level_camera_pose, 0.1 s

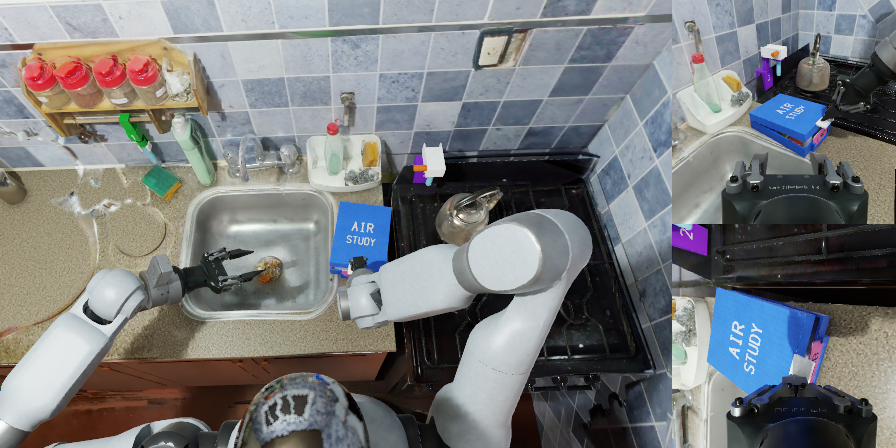R 28 1056 387, -6 85 53, 9 53 -84, 0. L -205 947 361, 75 50 43, 49 0 -87, 52. Camera 1143, -2 90 43, 100 2 0
R507764347494585553509553416000 L449737340575550543549500413052

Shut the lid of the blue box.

R507766346494585552509553416000 L449737340575550543550500413052
